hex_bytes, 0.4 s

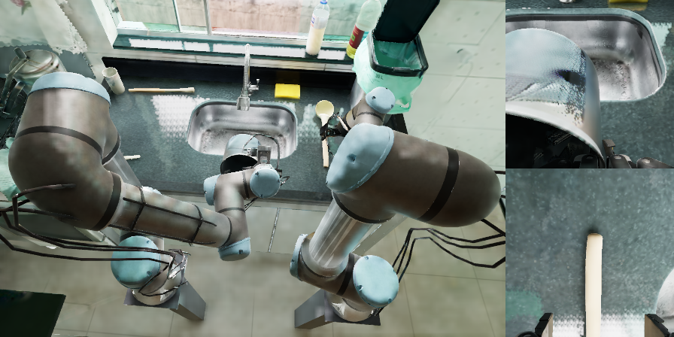R 317 879 665, -15 95 27, -98 -18 7, 85. L 47 883 534, 1 80 60, 100 2 -5, 8. Camera 968, 2 85 52, 100 -2 0

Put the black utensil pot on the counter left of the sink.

8008008008008008000689897206EA7D6360907FF9
